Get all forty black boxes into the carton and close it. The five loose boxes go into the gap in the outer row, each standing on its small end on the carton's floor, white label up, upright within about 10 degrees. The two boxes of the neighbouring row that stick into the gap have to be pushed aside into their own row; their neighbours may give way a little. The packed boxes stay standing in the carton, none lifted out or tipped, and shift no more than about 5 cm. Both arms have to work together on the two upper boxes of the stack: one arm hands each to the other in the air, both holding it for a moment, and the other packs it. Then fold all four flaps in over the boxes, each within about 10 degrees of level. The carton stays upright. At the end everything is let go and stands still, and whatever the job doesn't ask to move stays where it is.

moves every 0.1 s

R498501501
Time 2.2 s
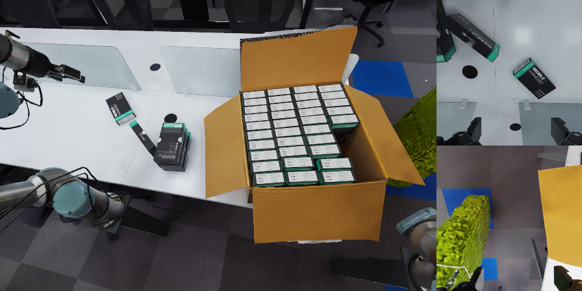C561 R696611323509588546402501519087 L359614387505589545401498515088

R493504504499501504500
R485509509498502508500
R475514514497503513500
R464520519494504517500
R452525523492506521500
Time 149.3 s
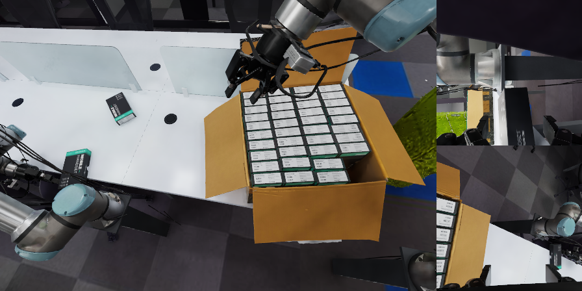C561 R505593333446582482420443482071 L287709326595521478480598505072

L511502497
L515502497
L517502496
L519502496
L520503496
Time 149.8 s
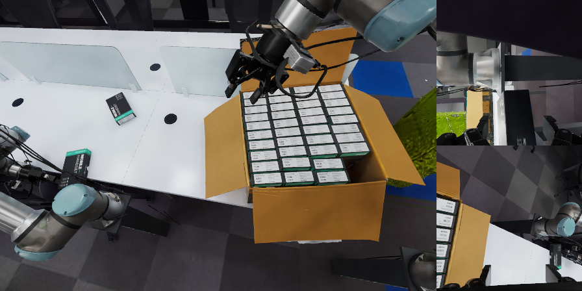C561 R505593333446582482420443482071 L291710324595521478480598505072

L521503496
L521503496
L522504495
L522504495
L519503496
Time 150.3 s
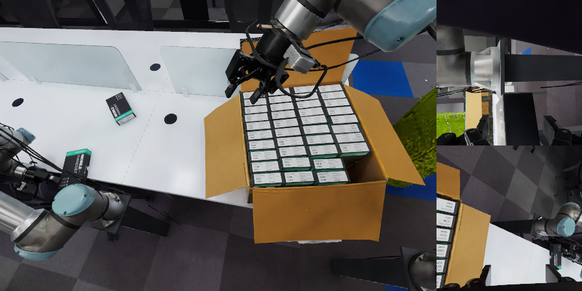C561 R505593333446582482420443482071 L298711323595521478480598505072

L516503496
L514502497
L510501498
L506501499
L503500500500500500460
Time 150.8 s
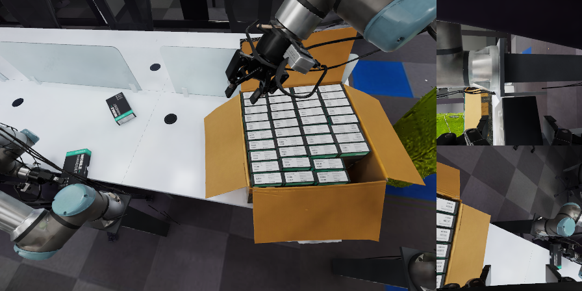C561 R505593333446582482420443482071 L302712322595521478480598505072

L501500500500500500460
L500499501500500500460
L500499501
L500499500500500500460
L500500501500500500460
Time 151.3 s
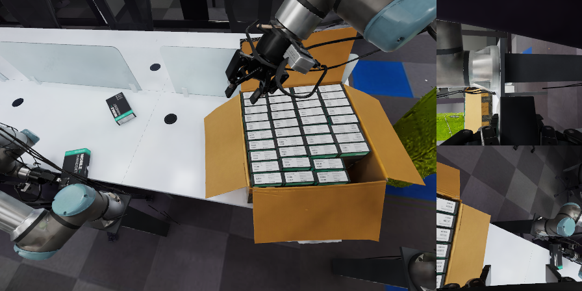C561 R505593333446582482420443482071 L302712322595520478480598504046

L500500501500500500460
L500500501500500500460
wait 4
L500492500
L500484500
L500472500
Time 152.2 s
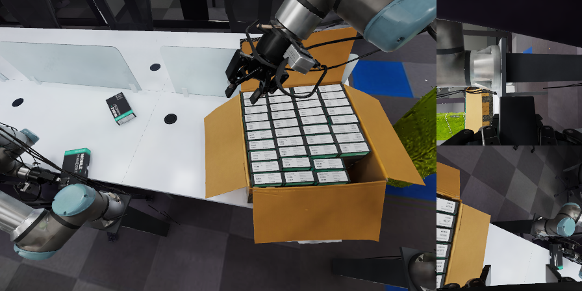C561 R505593333446582482420443482071 L302710322595520478480598504043

L499463500500500501460
L499461500500500501460
L500461500500500500460
L500471500500500500460
L499480500
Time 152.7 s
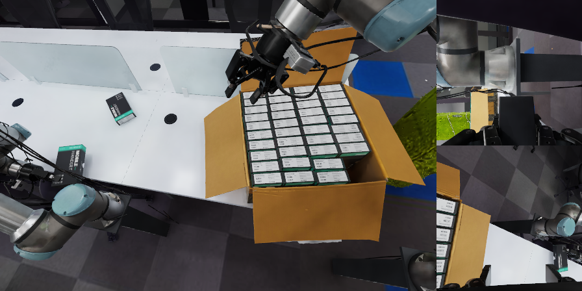C561 R505593333446582482420443482071 L302700322595521478480598504041

L499489500
L499494500
L499497500
L499498500
hold
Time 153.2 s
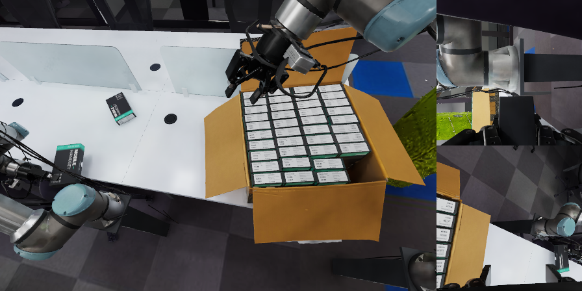C561 R505593333446582482420443482071 L302698322595521478480598504041

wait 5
L501500503
L503498509502502500490
L506496520503505500490
L511493534505508500490
L517489548507512500490
L525485561509515500490
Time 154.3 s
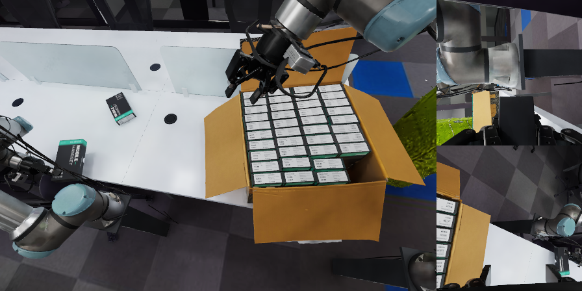C561 R505593333446582482420443482071 L304696329594522473480598509041

L535481573510519500490
L548478582512522499490
L562474589514525498490
L578471592515527496490
L565476571512521497490
